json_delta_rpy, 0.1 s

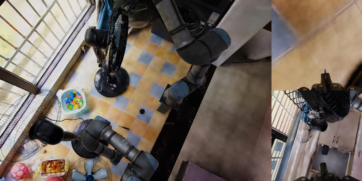R 419 -422 1201, 19 92 -33, -96 10 -27, 0. L 278 183 71, 7 11 -99, 59 80 13, 4. Camera 113 80 1929, 12 -23 -97, -89 -46 0

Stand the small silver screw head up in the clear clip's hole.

{"left": {"position": {"x": 1.7, "y": -14.9, "z": 21.4}, "rotation": {"roll": 2.6, "pitch": -2.8, "yaw": -3.8}, "grip": 0.00}}
